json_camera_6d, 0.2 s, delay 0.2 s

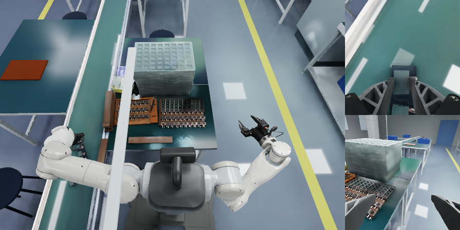R 417 31 1055, -37 -64 68, 92 -34 18, 82. L -638 174 1228, -18 22 96, 87 -41 26, 21. Camera 1204, 2 -50 -86
{"right": {"position": [0.417, 0.031, 1.055], "rotation": [-0.117, -0.692, -0.713, 0.921, -0.344, 0.183], "gripper": 0.082}, "left": {"position": [-0.638, 0.174, 1.228], "rotation": [-0.452, -0.885, 0.114, 0.873, -0.413, 0.259], "gripper": 0.021}}

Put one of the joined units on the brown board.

{"right": {"position": [0.417, 0.031, 1.055], "rotation": [-0.117, -0.692, -0.713, 0.921, -0.344, 0.183], "gripper": 0.082}, "left": {"position": [-0.637, 0.164, 1.210], "rotation": [-0.453, -0.884, 0.115, 0.873, -0.413, 0.258], "gripper": 0.000}}
